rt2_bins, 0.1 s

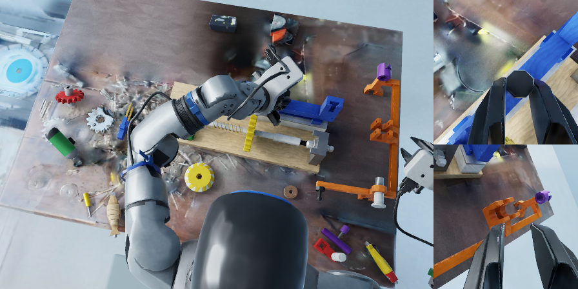R 287 -266 157, 72 46 -52, 69 -37 62, 23. L 365 -29 113, 48 -51 -72, -72 -69 1, 18. Camera -1 41 859, 31 6 -95, 19 -98 0

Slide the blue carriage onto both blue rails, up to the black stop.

0 128 128 128 128 128 128 185 128 130 128 128 128 128 245
